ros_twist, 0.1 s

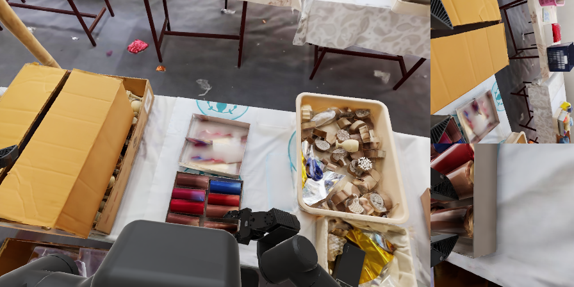R 222 -63 52, -3 55 -83, -100 -6 -1, 50. L 266 435 446, 75 -32 -58, -39 -92 1, 108. Camera 99 -52 923, 44 9 -89, 20 -98 0

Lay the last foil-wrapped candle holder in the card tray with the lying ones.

right_twist: {linear: {x: 0.009, y: 0.000, z: 0.024}, angular: {x: 0.00, y: 0.00, z: 0.00}}
right_gripper: {position: 0.058}
left_twist: {linear: {x: 0.000, y: 0.000, z: 0.000}, angular: {x: 0.00, y: 0.00, z: 0.00}}
left_gripper: {position: 0.108}
